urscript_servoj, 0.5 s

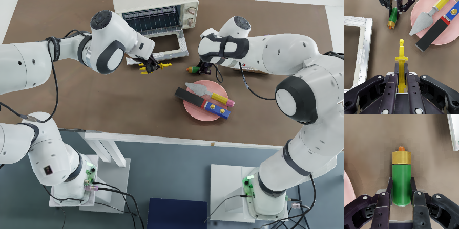R joints 23 10 5 -132 32 148 -90, 469 -100 9, -2 34 -94, 100 4 -1, 26. L joints -64 -26 22 -149 -9 149 39, 373 84 171, 15 -42 -90, -94 -34 0, 12. Camera -223 -1 1111, 38 1 -92, 7 -100 2
servoj([0.4002, 0.1680, 0.0939, -2.2991, 0.5518, 2.5832, -1.5631]) # right
rq_move(179) # right
servoj([-1.1169, -0.4513, 0.3828, -2.5973, -0.1598, 2.5969, 0.6786]) # left
rq_move(221) # left

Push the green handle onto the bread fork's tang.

servoj([0.4016, 0.1371, 0.0907, -2.2959, 0.5307, 2.5520, -1.5307]) # right
rq_move(254) # right
rq_move(255) # left
